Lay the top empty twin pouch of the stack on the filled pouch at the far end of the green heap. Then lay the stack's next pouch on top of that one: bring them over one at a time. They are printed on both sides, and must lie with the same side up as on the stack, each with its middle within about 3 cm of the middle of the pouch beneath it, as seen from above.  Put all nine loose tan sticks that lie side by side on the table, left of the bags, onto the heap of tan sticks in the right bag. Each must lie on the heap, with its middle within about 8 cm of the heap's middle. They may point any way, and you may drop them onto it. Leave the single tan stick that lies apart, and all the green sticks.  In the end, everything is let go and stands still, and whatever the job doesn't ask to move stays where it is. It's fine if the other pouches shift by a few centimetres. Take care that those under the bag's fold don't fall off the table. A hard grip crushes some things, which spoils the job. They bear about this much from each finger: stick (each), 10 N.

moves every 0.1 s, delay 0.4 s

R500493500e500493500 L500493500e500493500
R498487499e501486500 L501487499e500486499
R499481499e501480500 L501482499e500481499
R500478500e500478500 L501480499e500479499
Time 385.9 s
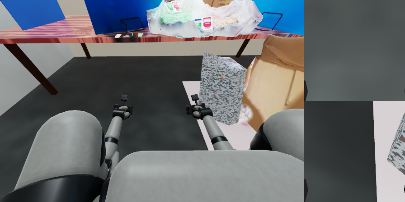C546 R582655384512567573598479503089e573601267 L445655384487566574598519500089e454602267

R499478500e500478500 L501479499e501478499
R499479500e500478500 L501479499e501478499
R499479499e501478500 L501480499e500478499
R499479499e501478500 L501480499e500478500
R500479499e500478500 L501480499e500479499
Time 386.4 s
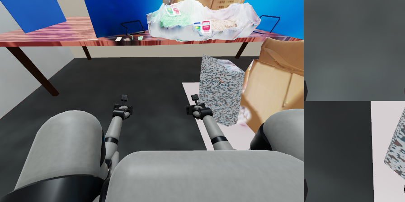C546 R582655384512567573598479503089e573602267 L445655384487566574598519500089e454602267

R499479499e500478500 L501479499e500479499
R499479499e500478500 L501479500e500479499
R499478500e500478500 L501479500e500478500
R499478500e500478500 L501479499e500478499
R499478500e501478500 L501478500e500478499
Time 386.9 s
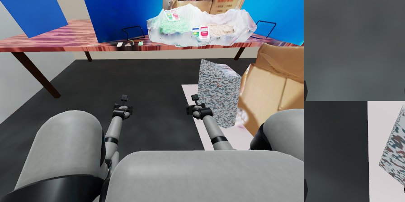C546 R582655384512567573598479503089e573602267 L445655384487566574598519500089e454602267

R499478499e501478500 L501479499e501478499
R500478499e501478500 L501479499e501478499
R500478500e500478500 L501479499e500478500
R499479500e500478500 L500479500e500478500
R499479500e500478500 L501479500e500478500
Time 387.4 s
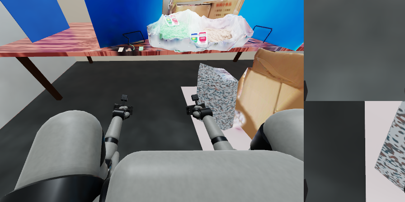C546 R582655384512567573598479503089e573602267 L445655384487566574598519500089e454602267

R499479499e501478500 L501479499e500478499
R499479499e501478500 L501479499e500479499
R500479499e500478500 L501479500e501479500
R499479499e500478500 L501479500e501478500
R499478499e500478500 L500479499e500478499
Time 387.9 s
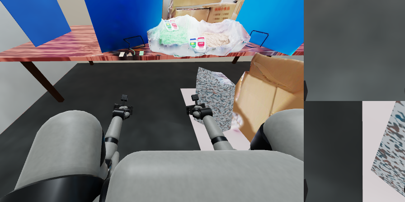C546 R582655384512567573598479503089e573602267 L445655384487566574598519500089e454602267

R500478500e501478500 L500479499e500478499
R499479500e501478500 L500479499e500479499
R499478500e500478500 L500479500e500478500
R500479499e500478499 L500479500e500478500
R499479499e500478499 L500478500e500478499
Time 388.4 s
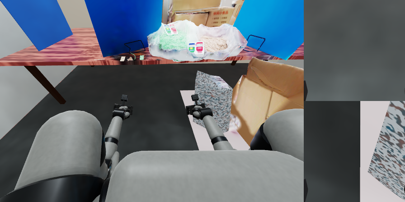C546 R582655384512567573598479503089e573602267 L445655384487566574598519500089e454602267

R498479499e500478500 L500478499e500478499
R499478499e501478500 L500479499e500478499
R499478500e501478500 L500479499e500478500
R500479500e500478500 L500479500e500479500
R500478500e500478500 L500479500e500479500
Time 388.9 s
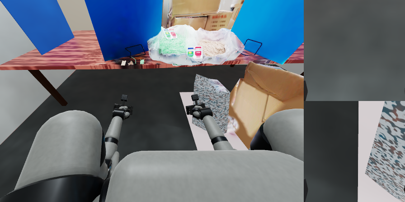C546 R582655384512567573598479503089e573602267 L445655384487566574598519500089e454602267

R499479499e501478500 L501479500e500478500
R498479499e500478500 L500478499e500478499
R500478499e500478500 L501478500e501478499
R500478499e501478500 L501479500e501478500
R499478500e501478500 L501479499e500478499
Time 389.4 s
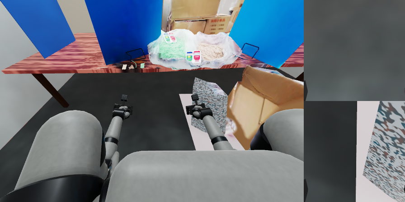C546 R582655384512567573598479503089e573602267 L445655384487566574598519500089e454602267

R499479500e500478500 L500479499e500479499
R499479500e500478500 L500479499e500478499
R500479499e501478500 L500479500e500478500
R500479499e501478499 L500479500e500478500
R500479499e500478500 L501479500e500478499
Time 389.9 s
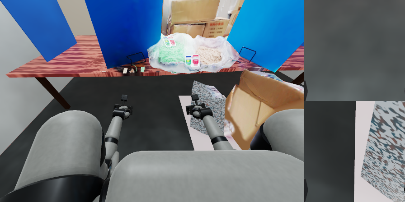C546 R582655384512567573598479503089e573602267 L445655384487566574598519500089e454602267

R499478499e500478500 L501478499e500478499
R499478499e500478500 L501478500e500478499
R500478500e501478500 L501479499e500479499
R499479500e501478500 L501479499e500479499
R499479499e500478500 L501480499e501478500
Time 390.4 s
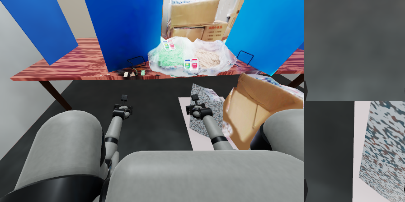C546 R582655384512567573598479503089e573602267 L445655384487566574598519500089e454602267

R499478499e500478500 L501478500e501478500
R500478500e501478500 L500478500e500478500
R500479500e501478500 L500479500e500478500
R499478499e500478500 L500480499e500478499
R499479499e500478499 L500479499e500478499
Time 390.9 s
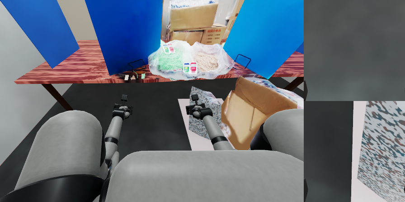C546 R582655384512567573598479503089e573602267 L445655384487566574598519500089e454602267

R500479499e501478500 L500479499e500478499
R500479499e501478500 L500479500e500479499
R500478500e500478500 L500479500e500479500
R499484500e500484500 L500485499e500484499
R499491500e500491500 L500491499e500491499
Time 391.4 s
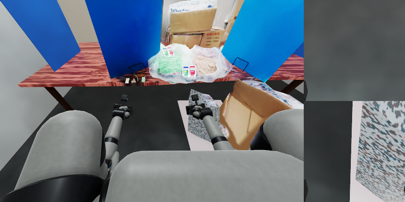C546 R582655384512567573598479503089e573602267 L445655384487566574598519500089e454602267

R499497500e500496500 L501497499e501496499
R499498500e500497500 Le501498500
R499499499e500498500 Le501498500
Re500498500 Le500498500
hold
